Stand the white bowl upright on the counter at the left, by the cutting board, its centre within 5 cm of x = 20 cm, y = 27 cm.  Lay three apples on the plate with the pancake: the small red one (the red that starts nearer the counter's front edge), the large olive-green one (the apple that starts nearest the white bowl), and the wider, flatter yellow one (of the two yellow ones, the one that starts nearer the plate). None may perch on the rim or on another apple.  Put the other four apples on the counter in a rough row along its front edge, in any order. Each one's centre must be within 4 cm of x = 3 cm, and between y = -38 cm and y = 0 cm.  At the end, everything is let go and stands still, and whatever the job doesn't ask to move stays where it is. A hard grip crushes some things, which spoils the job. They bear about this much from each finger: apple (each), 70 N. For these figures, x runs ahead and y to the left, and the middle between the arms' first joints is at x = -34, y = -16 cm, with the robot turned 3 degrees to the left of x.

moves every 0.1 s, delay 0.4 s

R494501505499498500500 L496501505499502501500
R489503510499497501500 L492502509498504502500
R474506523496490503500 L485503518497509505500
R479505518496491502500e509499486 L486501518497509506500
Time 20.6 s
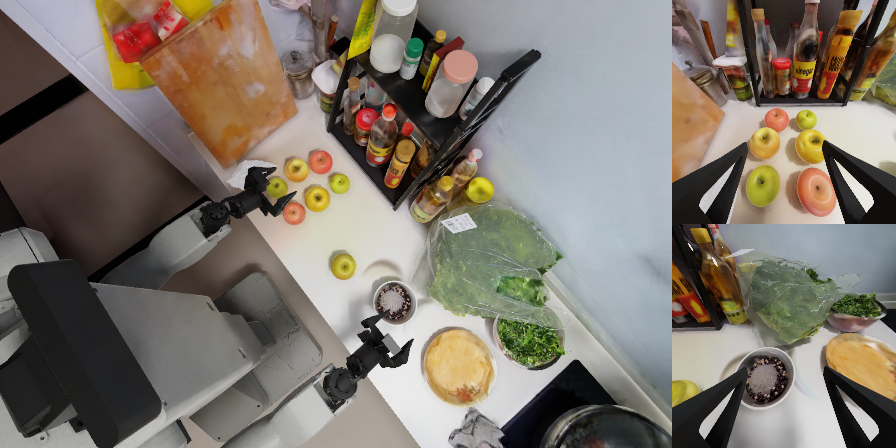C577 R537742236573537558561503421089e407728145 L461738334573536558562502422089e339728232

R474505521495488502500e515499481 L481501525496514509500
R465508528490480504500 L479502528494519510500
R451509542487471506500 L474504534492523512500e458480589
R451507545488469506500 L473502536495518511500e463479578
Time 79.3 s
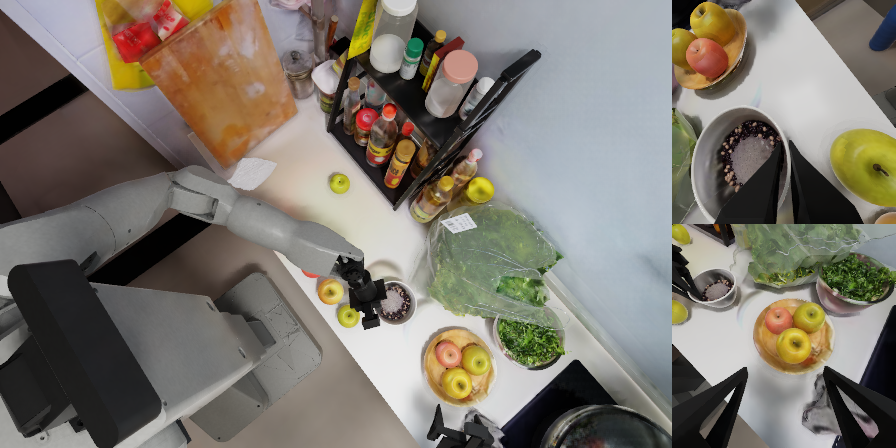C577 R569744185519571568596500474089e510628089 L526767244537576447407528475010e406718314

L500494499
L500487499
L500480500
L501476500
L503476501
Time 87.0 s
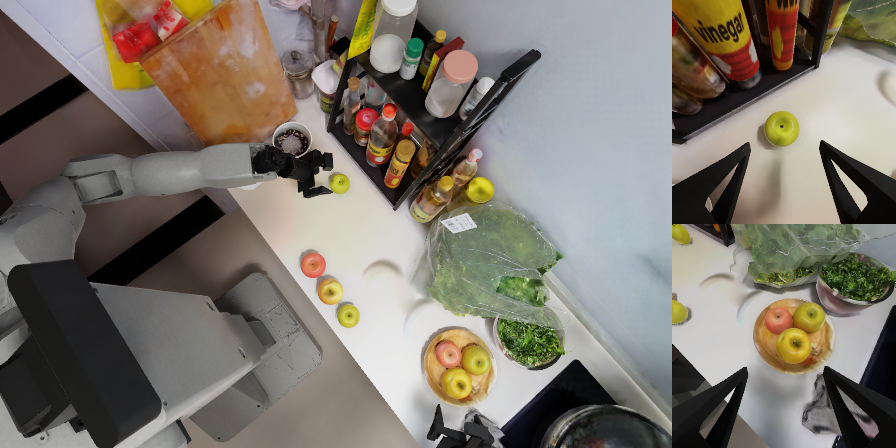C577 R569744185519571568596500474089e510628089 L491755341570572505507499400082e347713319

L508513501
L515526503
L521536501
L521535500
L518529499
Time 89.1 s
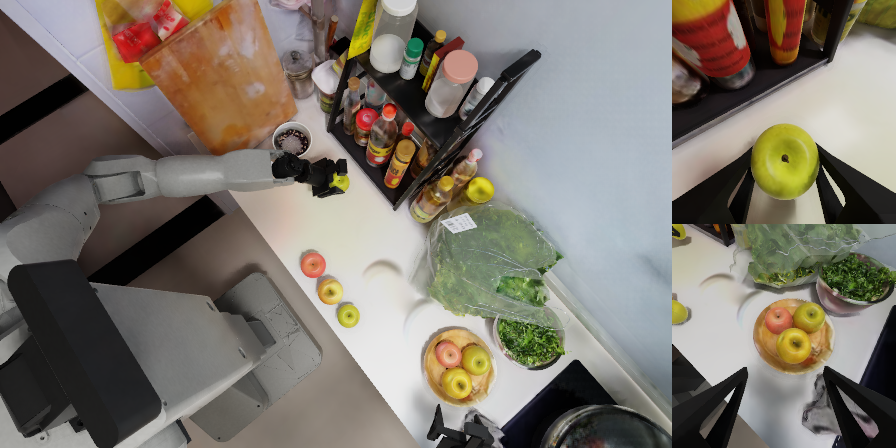C577 R569744185519571568596500474089e510628089 L501768342569572505508499400058e357716320

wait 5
L498495496
L494490491
L485479478500504499490
L477472469500506500490
L467472456500509501490
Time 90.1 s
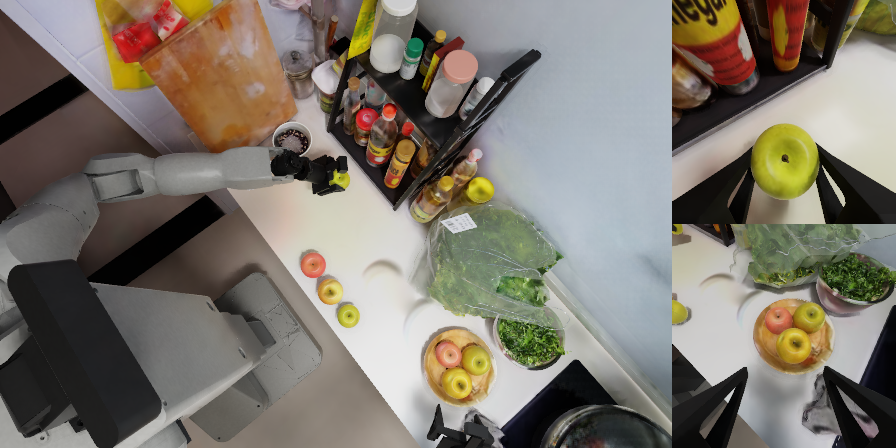C577 R569744185519571568596500474089e510628089 L501765343569572506508500400058e357715321

L463474449500511501490e460472514
L459486443500513501490e459469514
L455497443501514501490
L459513448501513500490
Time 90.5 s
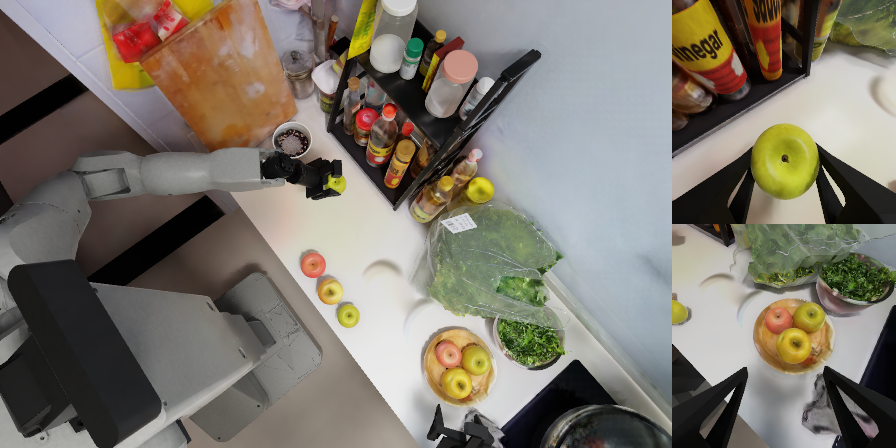C577 R569744185519571568596500474089e510628089 L496754334571571502503500400058e350712322

L461534449500512501490
L468545458499509502490
L475545468499506502490
L486538483
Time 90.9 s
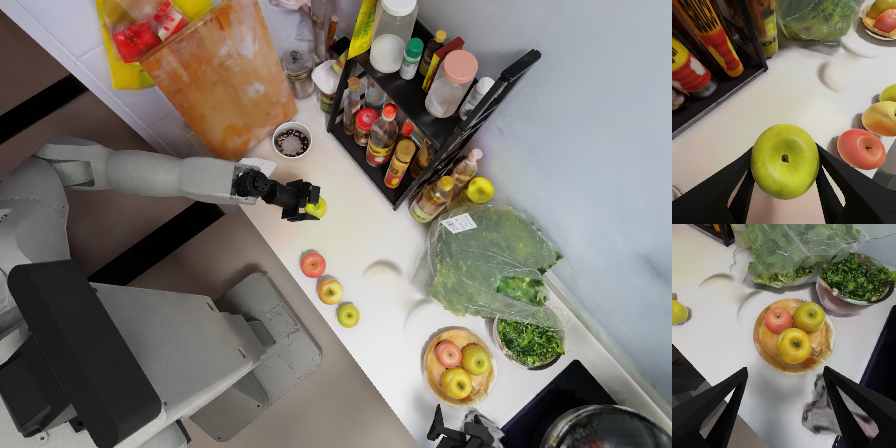C577 R569744185519571568596500474089e510628089 L482747313571570491486502401058e336703326

L494532494
L498522498
L498517499
L499508499
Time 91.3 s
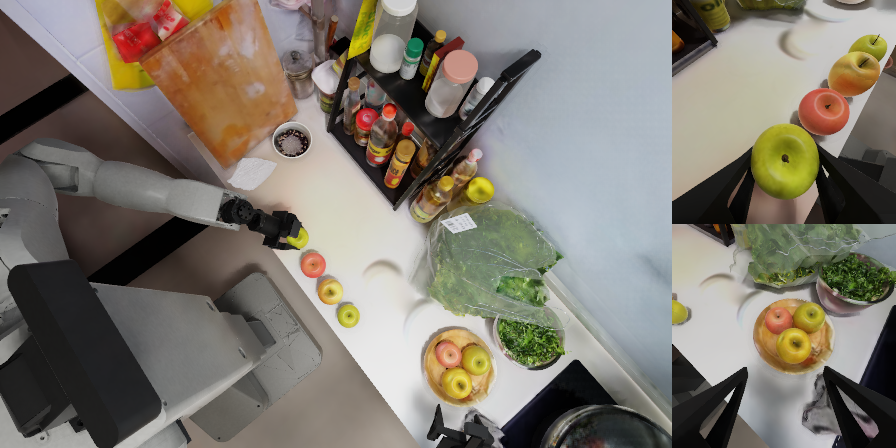C577 R569744185519571568596500474089e510628089 L470764296567572481474499404058e329700323

L500504499
L499502498
L499502498
L499502498
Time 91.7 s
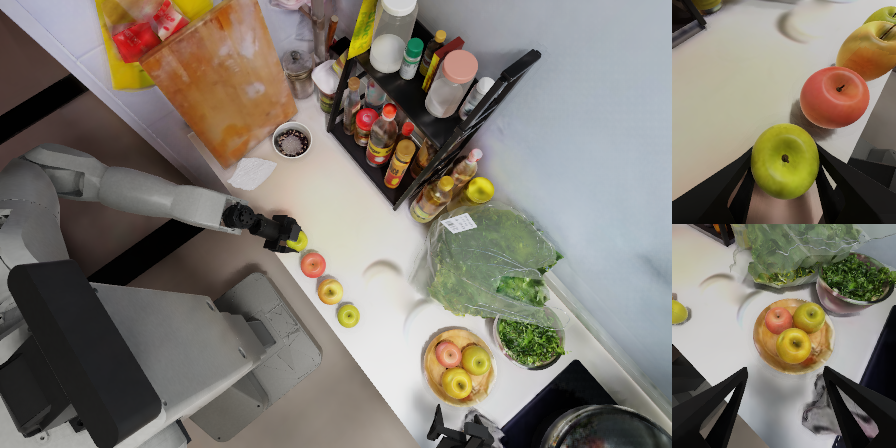C577 R569744185519571568596500474089e510628089 L469772296567572482474500403058e329702321

L499502498
L499502499
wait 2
L500500500500500500520
L500500500500500500520
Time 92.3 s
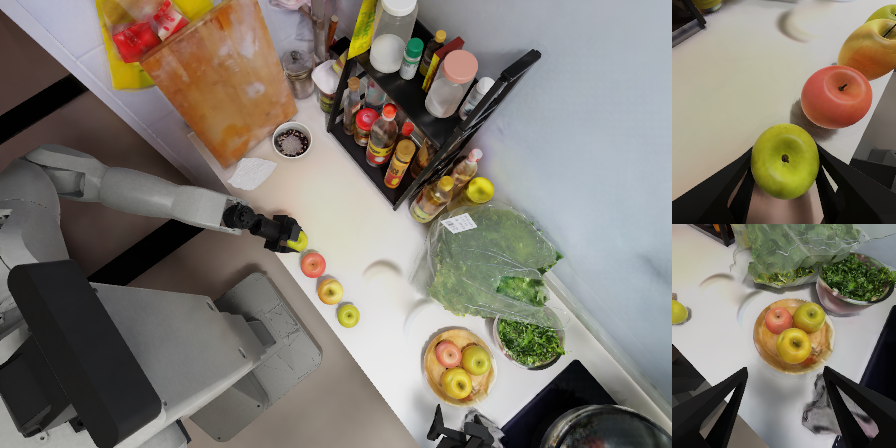C577 R569744185519571568596500474089e510628089 L469772296567572482474500403058e329703321

L497495501500500500518
L494489502
L486473503
L478463506
L475458507
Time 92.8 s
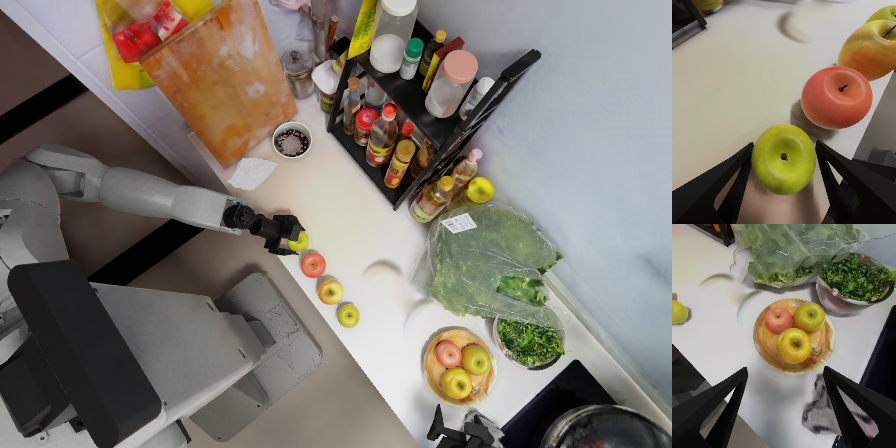C577 R569744185519571568596500474089e510628089 L469772296568571482474500403075e328702321

L475461505
L482473501
L488484499
L494494499
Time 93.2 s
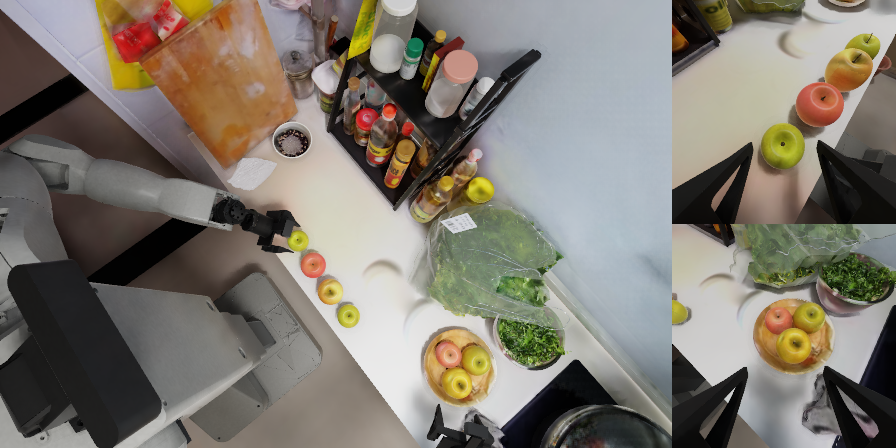C577 R569744185519571568596500474089e510628089 L465759297569570482474500403076e324695325

L496499499
L498500500e498502497
hold
L498501500
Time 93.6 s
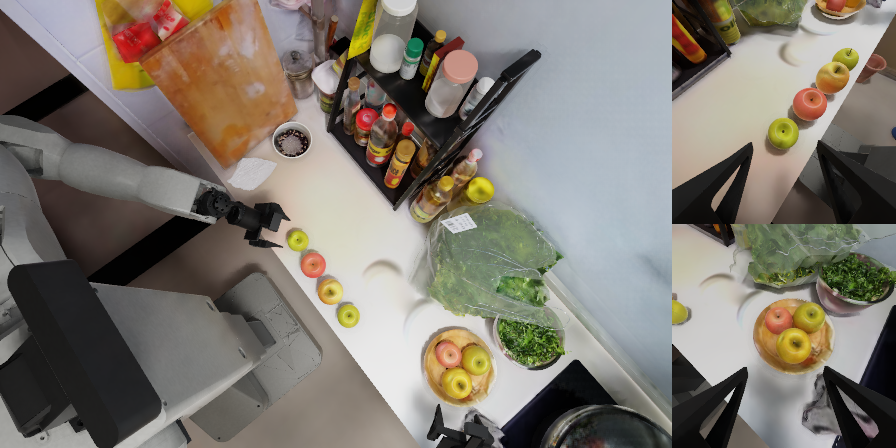C577 R569744185519571568596500474089e510628089 L460749298569570482474501404076e319685329

L498502498
hold
hold
hold
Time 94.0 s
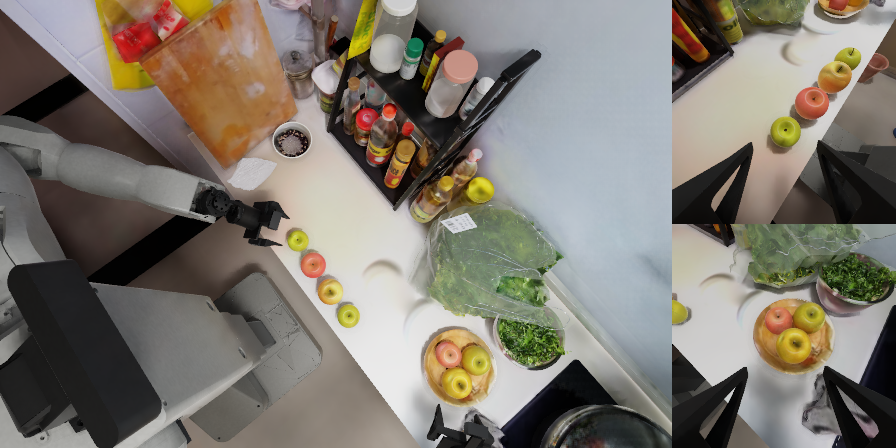C577 R569744185519571568596500474089e510628089 L460748299569571483475501403076e319685329

hold
hold
hold
hold
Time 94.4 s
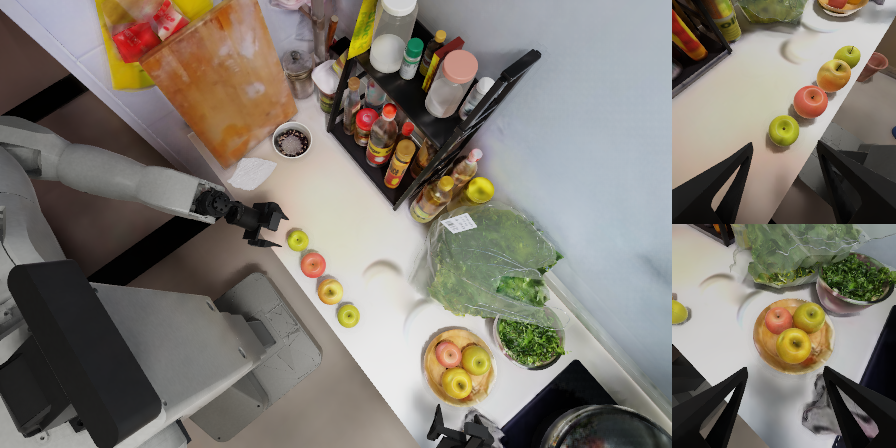C577 R569744185519571568596500474089e510628089 L459749298568571483474501403076e318685329

hold
hold
hold
hold
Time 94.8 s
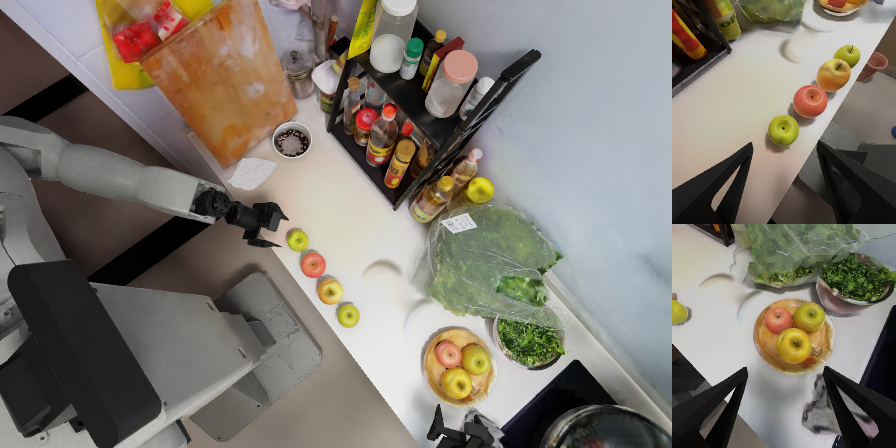C577 R569744185519571568596500474089e510628089 L459749298568571482474501403076e318685329

hold
hold
hold
hold
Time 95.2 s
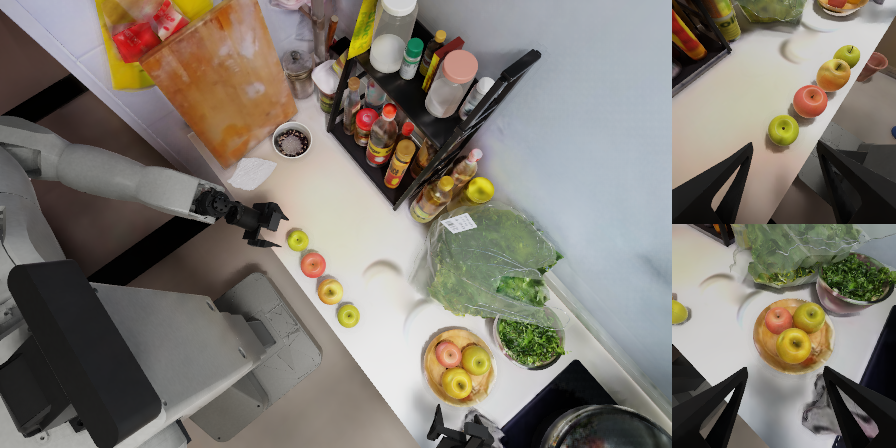C577 R569744185519571568596500474089e510628089 L459749298568571482474501403076e318685329

hold
hold
hold
hold
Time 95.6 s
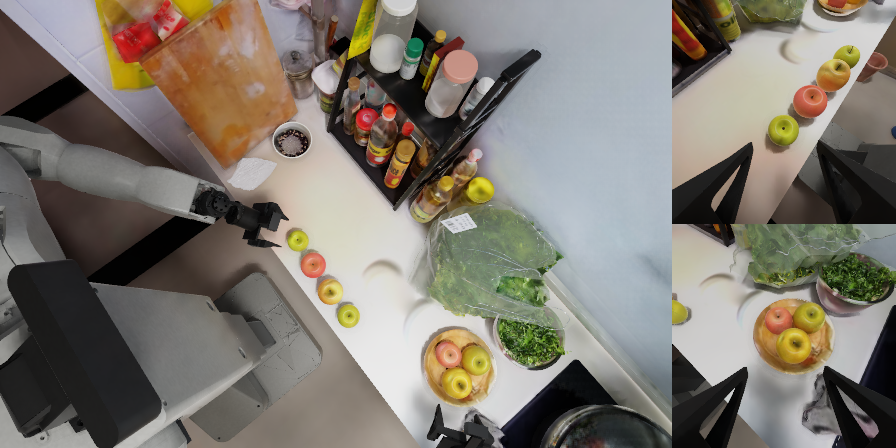C577 R569744185519571568596500474089e510628089 L459749298568571482474501403076e318685329

done
